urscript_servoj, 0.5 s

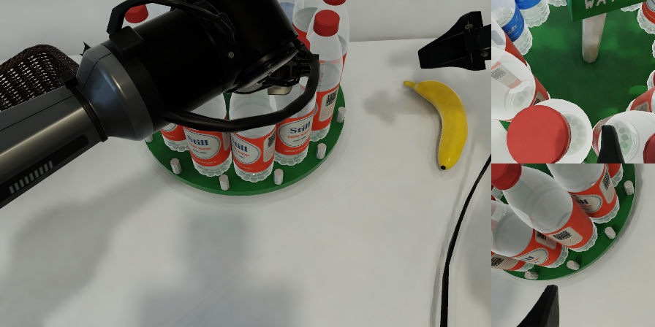R joints -13 84 -69 43 67 -46, 349 -225 251, 43 52 -73, 43 -83 -34, 100. L joints -56 101 -93 32 67 -56, 335 19 242, 59 -1 -81, -6 -100 -3, 46. Camera -8 10 587, 54 3 -84, -1 -100 -4
servoj([-0.2196, 1.4614, -1.2078, 0.7428, 1.1708, -0.7986]) # right
rq_move(0) # right
servoj([-0.9790, 1.7551, -1.6156, 0.5601, 1.1671, -0.9833]) # left
rq_move(136) # left

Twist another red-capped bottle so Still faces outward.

servoj([-0.8824, 1.6321, -1.4853, 0.3874, 0.9339, -0.5831]) # left
